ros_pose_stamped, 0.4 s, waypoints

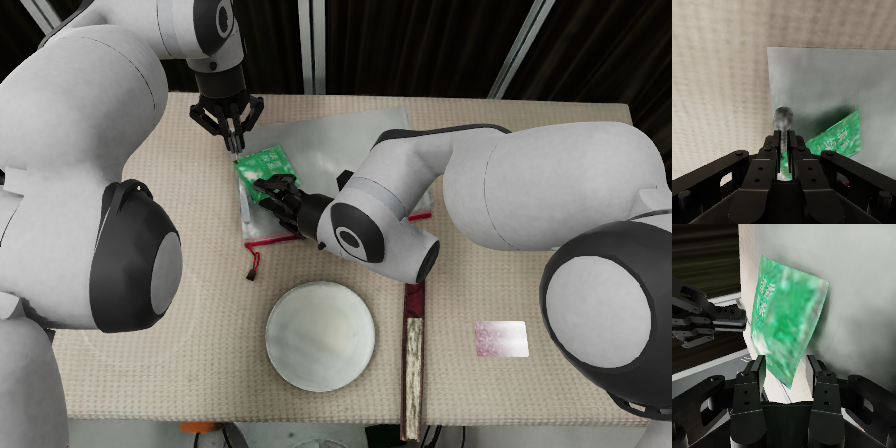R 543 104 38, 47 78 -41, -41 -22 -89, 37. L 636 163 60, -43 -8 -90, 18 -98 0, 6. Camera 188 -16 860, 35 -1 -94, 3 -100 2
right_pose: {position: {x: 0.5425, y: 0.1038, z: 0.0384}, orientation: {x: -0.776, y: 0.320, z: -0.079, w: 0.538}}
right_gripper: {position: 0.0366}
left_pose: {position: {x: 0.6363, y: 0.1631, z: 0.0597}, orientation: {x: 0.971, y: 0.085, z: -0.222, w: 0.021}}
left_gripper: {position: 0.0061}

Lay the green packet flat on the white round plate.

right_pose: {position: {x: 0.5414, y: 0.1027, z: 0.0412}, orientation: {x: -0.776, y: 0.320, z: -0.079, w: 0.538}}
right_gripper: {position: 0.0000}
left_pose: {position: {x: 0.6338, y: 0.1713, z: 0.0509}, orientation: {x: 0.971, y: 0.085, z: -0.223, w: 0.021}}
left_gripper: {position: 0.0000}
